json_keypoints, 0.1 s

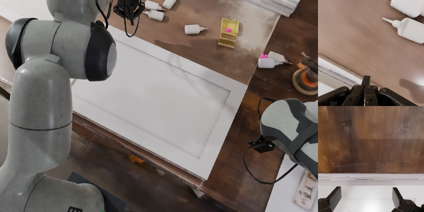R 461 -103 152, 0 29 -96, -100 1 0, 87. L 698 502 79, -5 -12 -99, 53 -85 8, 0. Camera 106 56 955, 33 18 -93, 47 -88 0
{"right": {"points": [460.3, -138.7, 266.6, 514.5, -104.2, 151.9, 407.2, -102.7, 151.9]}, "left": {"points": [704.6, 516.7, 197.7, 703.8, 493.5, 79.6, 693.0, 510.8, 78.0]}}

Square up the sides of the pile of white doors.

{"right": {"points": [460.1, -138.6, 266.5, 514.5, -104.0, 151.9, 406.8, -102.6, 151.8]}, "left": {"points": [706.9, 518.5, 170.2, 704.5, 500.0, 51.3, 697.1, 518.6, 50.2]}}
